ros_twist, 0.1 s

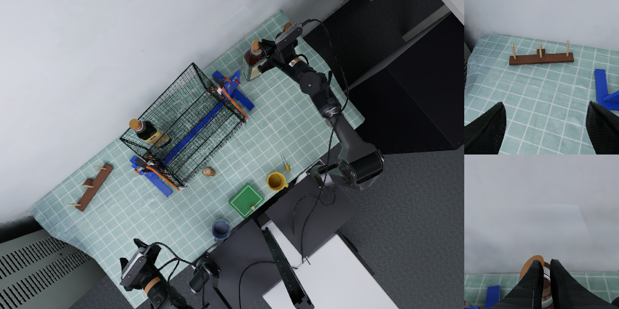R 487 -356 287, 90 1 -44, 1 -100 -1, 8. L 239 358 300, 79 25 -56, 27 -96 -5, 60. Camera 252 -44 1085, 3 -2 -100, -63 -78 0

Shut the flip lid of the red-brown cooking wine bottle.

right_twist: {linear: {x: 0.042, y: 0.016, z: 0.003}, angular: {x: -0.02, y: -0.01, z: -0.20}}
right_gripper: {position: 0.007}
left_twist: {linear: {x: 0.000, y: 0.000, z: 0.000}, angular: {x: 0.00, y: 0.00, z: 0.00}}
left_gripper: {position: 0.060}
